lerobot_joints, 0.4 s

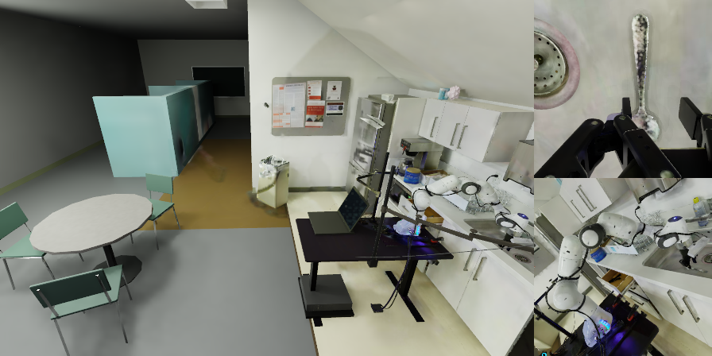R joints -17 49 -7 -92 17 140 -117, 637 -260 653, 4 7 -100, -99 17 -3, 49. Camera -1380 -1827 2036, 4 91 -41, 100 -4 0
{"j1.pos": -17.4, "j2.pos": 48.5, "j3.pos": -6.6, "j4.pos": -92.0, "j5.pos": 17.5, "j6.pos": 139.9, "j7.pos": -117.2, "grip.pos": 56}

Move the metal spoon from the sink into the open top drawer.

{"j1.pos": -17.3, "j2.pos": 50.9, "j3.pos": -6.9, "j4.pos": -89.0, "j5.pos": 17.2, "j6.pos": 139.4, "j7.pos": -116.8, "grip.pos": 56}
